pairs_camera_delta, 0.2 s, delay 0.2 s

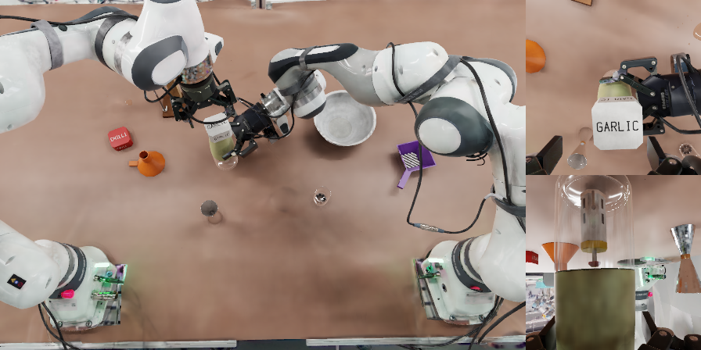R -133 -82 1005, -83 56 5, 52 80 -29, 80. L -132 -138 879, 6 45 89, 94 -33 10, 85. Camera 1055, -1 -33 -94

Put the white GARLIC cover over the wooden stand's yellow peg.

R: position x=+0 y=+0 z=+0 rotation rx=+0.0 ry=-0.1 rz=+0.0 grip=+1 | L: position x=+2 y=-3 z=+9 rotation rx=+0.0 ry=-1.0 rz=-1.0
